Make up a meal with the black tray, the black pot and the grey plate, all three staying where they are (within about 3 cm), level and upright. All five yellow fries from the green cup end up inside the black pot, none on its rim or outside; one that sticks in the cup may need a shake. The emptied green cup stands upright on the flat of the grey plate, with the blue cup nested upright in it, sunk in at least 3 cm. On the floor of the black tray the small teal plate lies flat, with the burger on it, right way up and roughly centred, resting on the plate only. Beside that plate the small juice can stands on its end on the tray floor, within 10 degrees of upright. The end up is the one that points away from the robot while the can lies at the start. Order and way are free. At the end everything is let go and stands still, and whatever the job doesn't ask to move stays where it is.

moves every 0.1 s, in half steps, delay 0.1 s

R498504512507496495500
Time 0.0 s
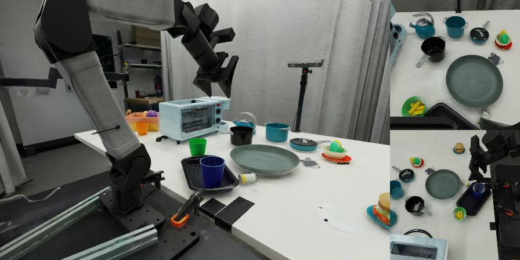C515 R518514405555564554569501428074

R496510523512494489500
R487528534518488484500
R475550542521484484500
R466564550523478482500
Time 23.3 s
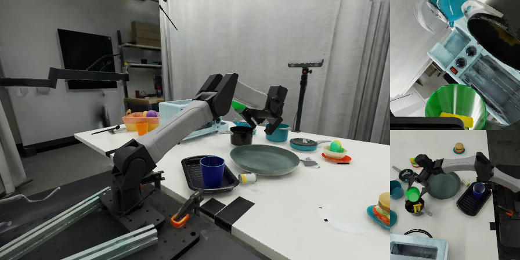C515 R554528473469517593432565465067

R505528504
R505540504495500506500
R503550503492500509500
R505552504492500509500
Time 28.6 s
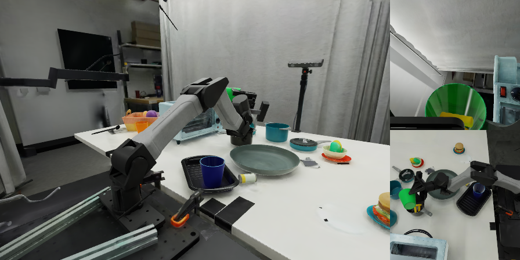C515 R543517480512461591490591540067

R501536508
R499512504
R496494502
R497490500
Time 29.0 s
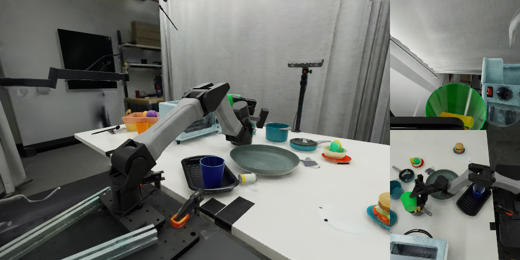C515 R544524481513464592488592538067

R500490500
R500490500
R500490500
R500490500
R500490500
R500490500
R500490500
R500490500
R500492500
R500494500
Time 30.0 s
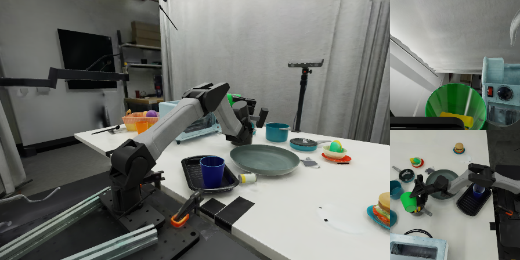C515 R543524481513463592489592538067

R500494500
R500494500
R500496500498512475500
R500496500494522448500
R500494497489538410500
R500490497485550383500
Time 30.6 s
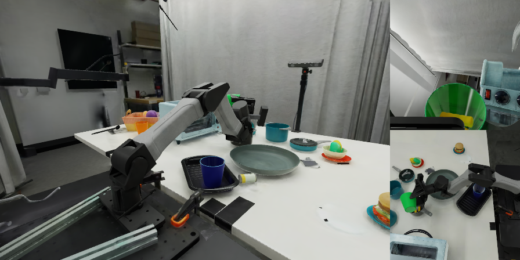C515 R543524482513463592503593537067

R499490494482558365500
R504496495483562355500
R505508497480566353500
R506516499479566350500
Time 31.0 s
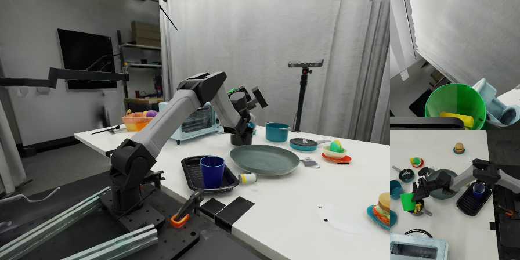C515 R542522481513461591565572522067

R503518500478568349500
R504508498479568347500
R507500495482566350500
R509492492484562354500
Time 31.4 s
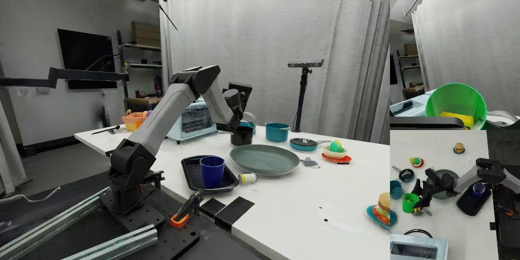C515 R541527483512462592599512492067

R512490489489546394500
R512490486494530435500
R510488485498518465500
R507488485500510482500
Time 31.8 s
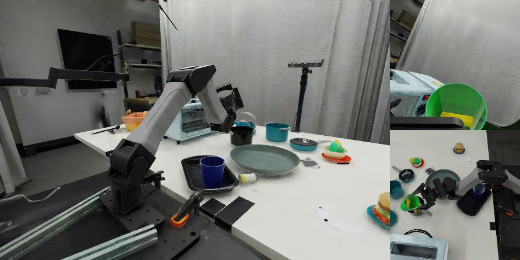C515 R542528484511462592590464474067

R503492487501506490500
R500492487501502493500
R501492490
R499494494
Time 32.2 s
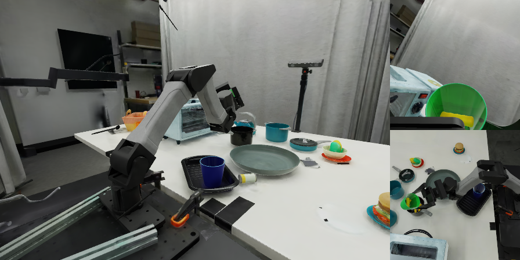C515 R543527483511462592586458472067

R497498497
hold
R498504499
hold
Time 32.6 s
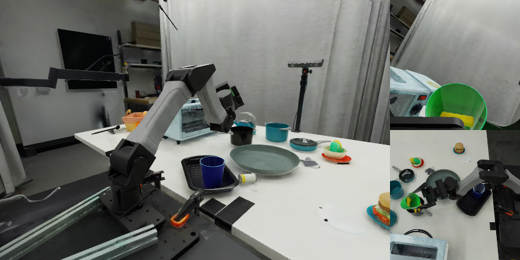C515 R543526483511461591586458471067

hold
hold
R514502499495490491500
R529502496490480478500
R550500493487474468500
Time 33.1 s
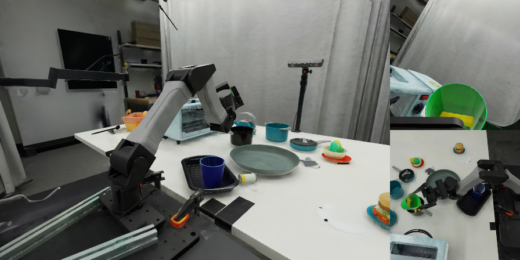C515 R542527483509461592586457473067

R565508491485472464500
R561538496482474469500
R549568504477474478500
R535580511476478485500
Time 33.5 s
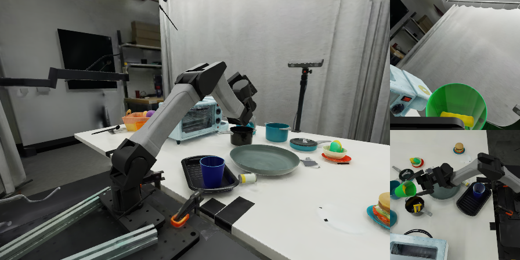C515 R554516478491460591576438481067

R525572513479480491500
R518560513484484492500
R519550511487488494500
R519550508488490495500
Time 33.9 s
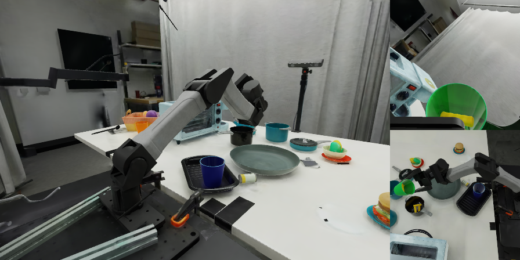C515 R558518478480466592571430490067

R527552505488494498500
R529556503488496498500
R530556504489496501500
R523556506489496501500
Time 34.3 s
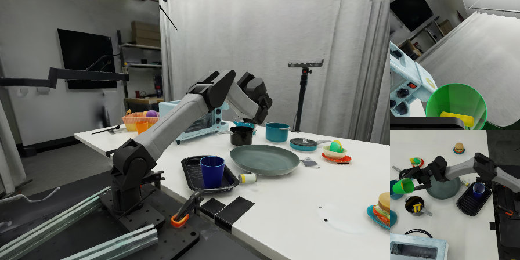C515 R560517477474469592567426494067

R518556510498506475500
R514556509508516447500
R511556509519528412500
R511562509527536387500
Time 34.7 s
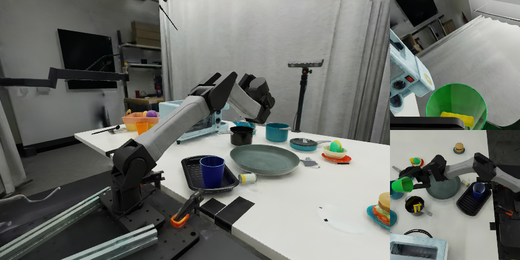C515 R563516477472471592552415489067

R509562508534542369500
R504558511537544359500
R500554513537542359500
R498542512537542362500
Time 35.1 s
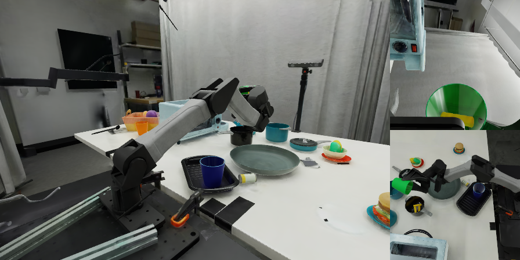C515 R566518476472473592500404472067

R498526509534538375500
R496524507531534388500
R499530510519524427500
R501544511508516460500
